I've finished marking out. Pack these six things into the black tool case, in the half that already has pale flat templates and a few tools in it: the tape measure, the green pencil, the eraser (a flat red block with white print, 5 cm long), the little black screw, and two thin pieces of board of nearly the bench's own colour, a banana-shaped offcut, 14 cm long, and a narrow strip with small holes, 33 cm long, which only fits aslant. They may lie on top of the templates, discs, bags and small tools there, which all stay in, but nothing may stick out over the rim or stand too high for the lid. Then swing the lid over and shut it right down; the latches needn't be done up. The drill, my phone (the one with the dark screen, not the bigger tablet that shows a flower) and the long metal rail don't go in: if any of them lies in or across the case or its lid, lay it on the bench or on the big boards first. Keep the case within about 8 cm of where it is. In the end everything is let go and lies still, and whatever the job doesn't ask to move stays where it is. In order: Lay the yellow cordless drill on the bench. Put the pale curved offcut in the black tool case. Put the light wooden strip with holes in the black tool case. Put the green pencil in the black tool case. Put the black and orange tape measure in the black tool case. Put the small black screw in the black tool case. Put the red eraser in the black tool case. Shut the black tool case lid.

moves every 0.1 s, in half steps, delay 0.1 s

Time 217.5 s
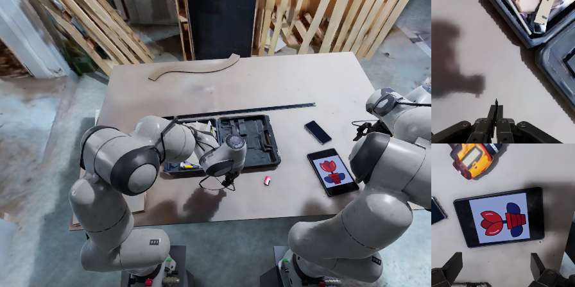C556 R658729391480598498509500400086e602615305 L512763373499600503556498583005e443619318

L421476631494508499495
L427478633492508499495
L431482634490508497495
L434486636490508495495
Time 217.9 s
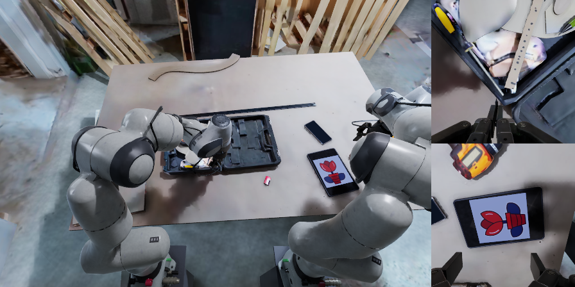C556 R658729391480598498509500400086e602615305 L498759395497600505559498581005e438621322

L436490640489508493495
L436490642491508493495
L436490644492508495495
L436488646492510495495
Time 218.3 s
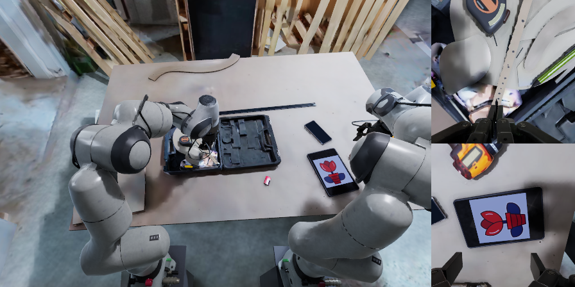C556 R658729391480598498509500400086e602615305 L486756417498600503559499580005e433627331

L435488648494510495495e482568572
L435490652494510495495e487576575
L435494652494510497495
L450512635494510495495
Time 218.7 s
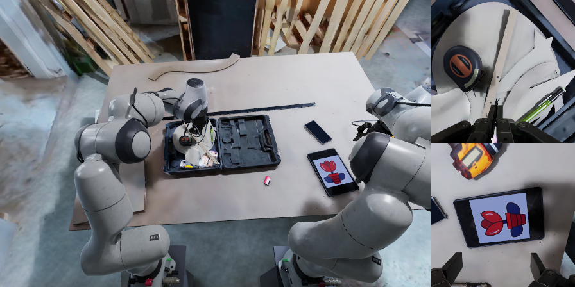C556 R658729391480598498509500400086e602615305 L472754440497600502561500579005e430636340

L462530622494510495495
L480552588494510495495
L489564563494510495495
L501560538496508496495
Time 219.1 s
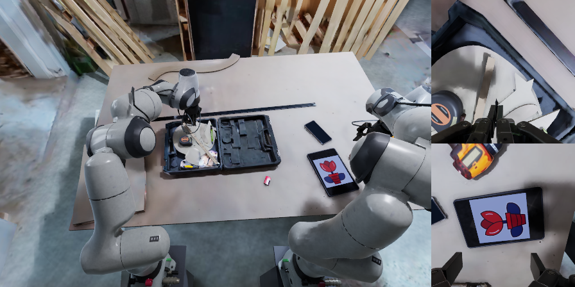C556 R658729391480598498509500400086e602615305 L466760454498600501562500579005e429648349

L506550522496508496495
L507532511498508498495
L505518510500508498495
L503506508500508498495
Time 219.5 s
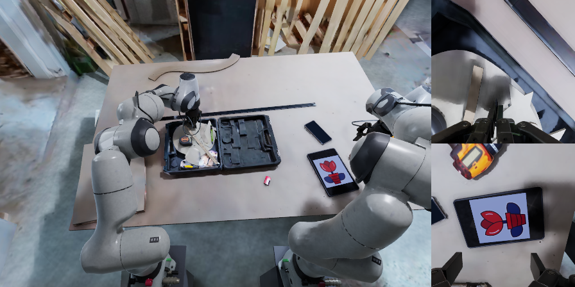C556 R658729391480598498509500400086e602615305 L466769456499600499562502578005e430655353

L503500508502508498495
L503496510502508498495
L505496510502508498495
L505496508502508498495
L505496508502508496495
L505496508502508496495
L505496508502508496495
L505496508502508496495
L505496508502508496495
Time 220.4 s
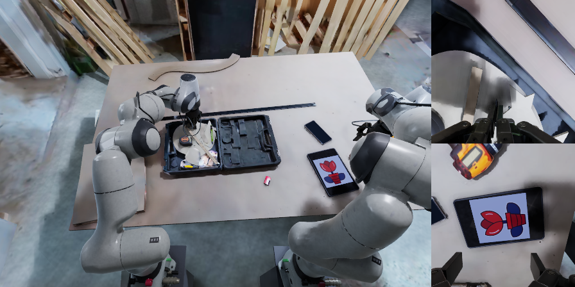C556 R658729391480598498509500400086e602615305 L466769456499600499563502578005e430655353

L505496508502506496495
L504498504
hold
hold
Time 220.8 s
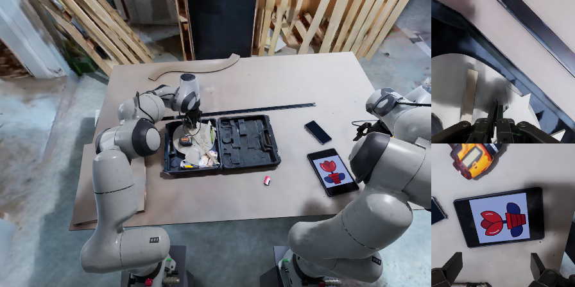C556 R658729391480598498509500400086e602615305 L466769457499600500565501576005e430655353

hold
L502500500498500498520
L502500500498500498520
L502498500498498498520
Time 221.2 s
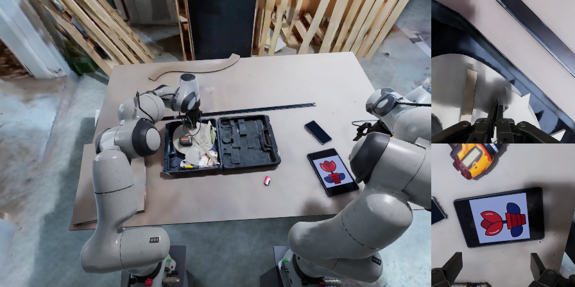C556 R658729391480598498509500400086e602615305 L466769457499600500565500576018e430656353

L502498498498498498507
L504488496
L504480496
L515452487498500498500
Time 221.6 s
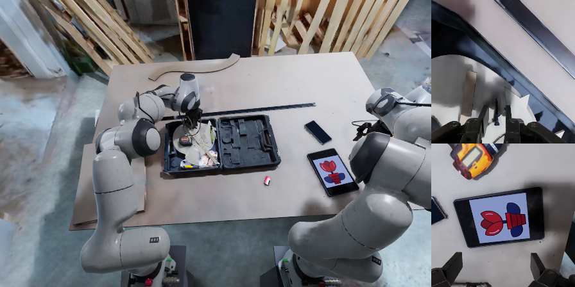C556 R658729391480598498509500400086e602615305 L466769458499600501565500576025e430655353

L526426476498502498500
L561418440496518498500
L588416406494534501500
L613440374492546501507
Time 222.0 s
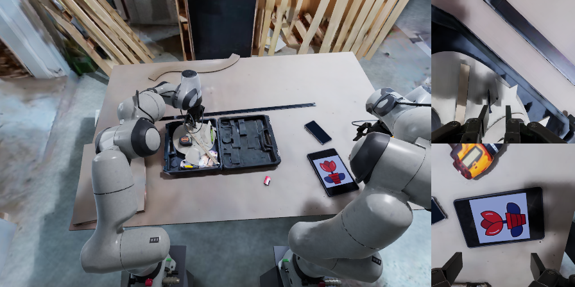C556 R658729391480598498509500400086e602615305 L474761457501600503570497571025e431652351

L622464353492550503507
L621486347494552505510e537420443
L618496351499552506500e541430446
L618500357501552506506
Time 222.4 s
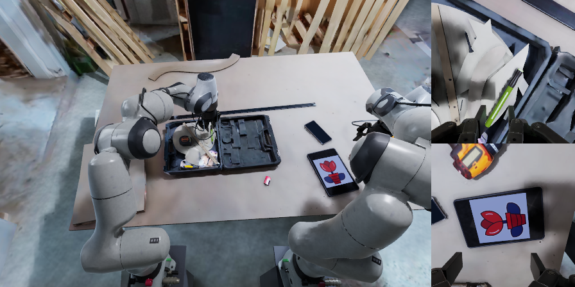C556 R658729391480598498509500400086e602615305 L495758439502600500587499550035e436644346

L616498359500552504500
L613496364500552504506
L609496370502552504500
L607496374503552506507
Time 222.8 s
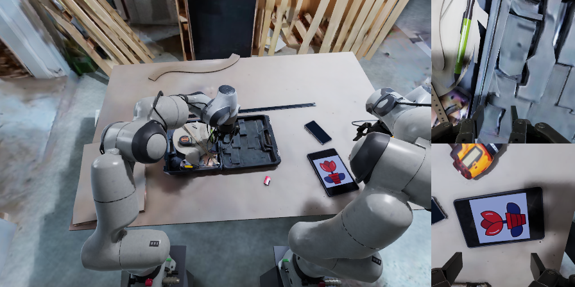C556 R658729391480598498509500400086e602615305 L517759420502600498597498525041e443640343

L608496378505554506500e551472463
L610496380505554506507e557476465
L612496380506554505500
L610496382506552505506
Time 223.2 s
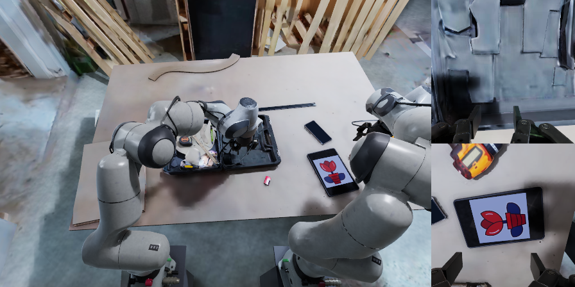C556 R658729391480598498509500400086e602615305 L538761402502600497600498497048e451639340

L610498384506552503500
L603510393504554504506
L598524401502554504500
L576544423500540504500
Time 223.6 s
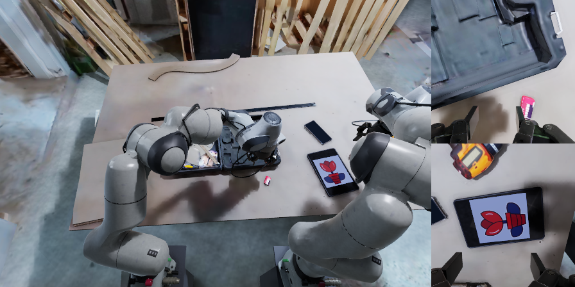C556 R658729391480598498509500400086e602615305 L556761385501600500595499470055e460640337

L559560445500526502500e549540508
L536562473498512502500e539540511
L519562492500506502500
L506550505
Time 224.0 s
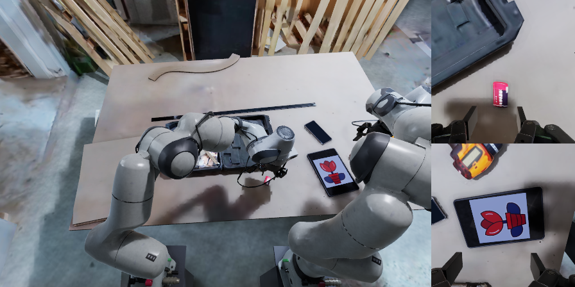C556 R658729391480598498509500400086e602615305 L563769376500600499592500460055e466644338

L503538510
L501524508
L501514506
L500506504
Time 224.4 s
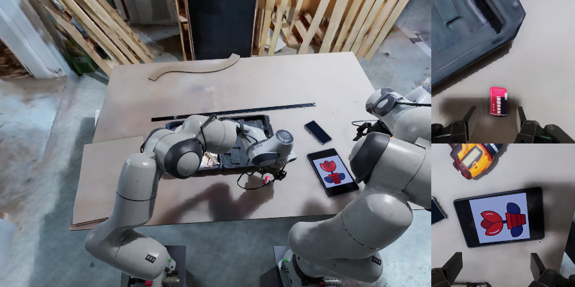C556 R658729391480598498509500400086e602615305 L564774377500600498592499460055e468647339

L502502504
hold
hold
hold
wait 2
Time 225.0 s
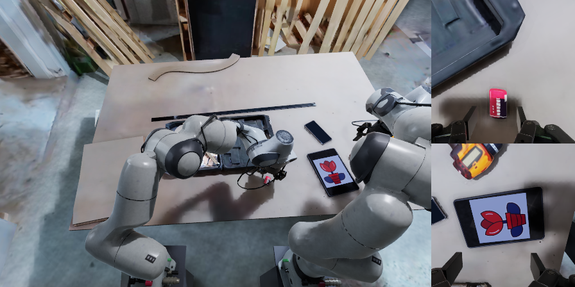C556 R658729391480598498509500400086e602615305 L564775377500600499591500459055e468648339

hold
hold
hold
hold
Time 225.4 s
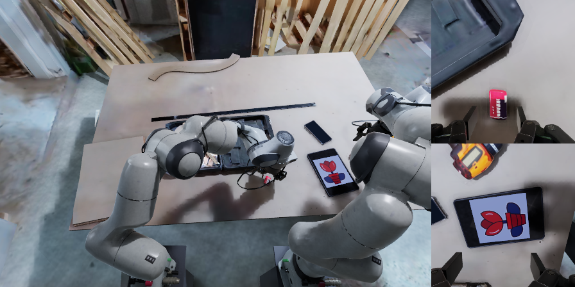C556 R658729391480598498509500400086e602615305 L564775378499600500591501459055e469648339

hold
L498504500
L498508500
L500516500
L502522498500500500500
L504526498
L506528499500502498500
L506524499
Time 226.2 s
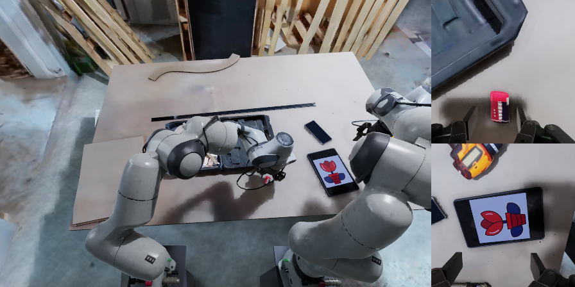C556 R658729391480598498509500400086e602615305 L563778377499600500591501458055e469649340

L506522501
L504516502
L504512502
L504508502
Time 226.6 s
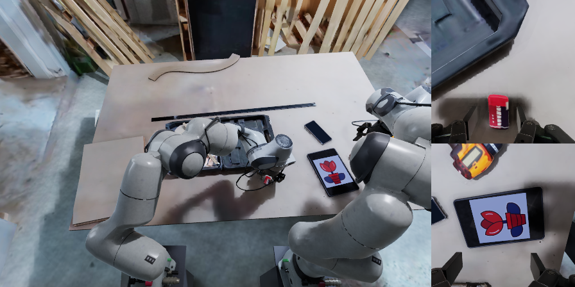C556 R658729391480598498509500400086e602615305 L563781377499600500591501458055e470651341

L504506500
L504504500
L504502500
L504502500500500498460
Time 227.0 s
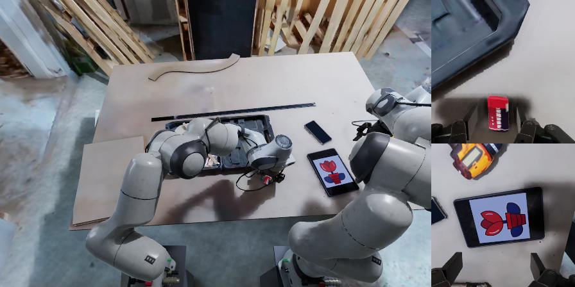C556 R658729391480598498509500400086e602615305 L564782377499600500590501457055e470652341

L504500500500500498460
L504500500500500500460
L502500500500500500464
L502502500500500500473
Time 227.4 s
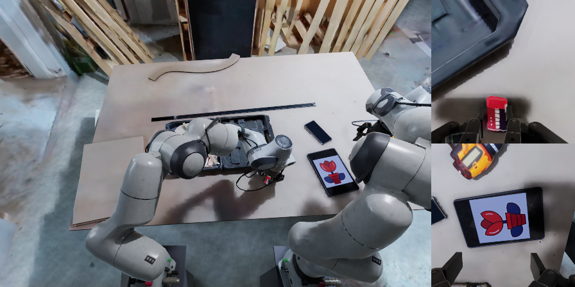C556 R658729391480598498509500400086e602615305 L564782378499600500590500457027e470652341

L500502500500500500473
L500500500500500500473
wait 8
L500492500
L500484500
L496452502
L490420503
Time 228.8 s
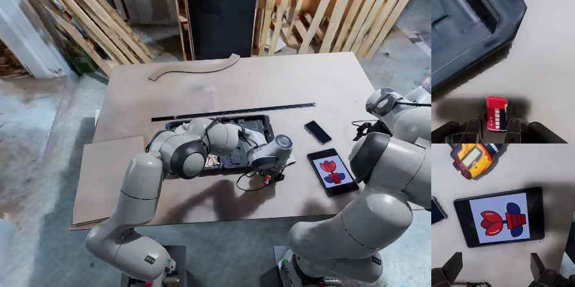C556 R658729391480598498509500400086e602615305 L565781378500600500591500458027e470651341

L457388518
L422366529
L376382547
L342408554492502503490
